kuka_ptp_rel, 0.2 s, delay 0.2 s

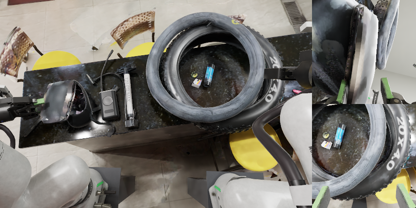R joints -2 -62 -6 -160 -3 126 -5, 350 -353 396, 46 -1 -89, 3 -100 2, 91. L joints 37 26 26 -130 -53 82 69, 316 493 136, 36 -89 -29, 26 -21 94, 50. Camera 65 -4 923, 32 3 -95, 3 -100 -2

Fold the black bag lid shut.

L: PTP_REL {A1 1.13, A2 0.25, A3 0.41, A4 1.36, A5 0.82, A6 -1.29, A7 -0.18}
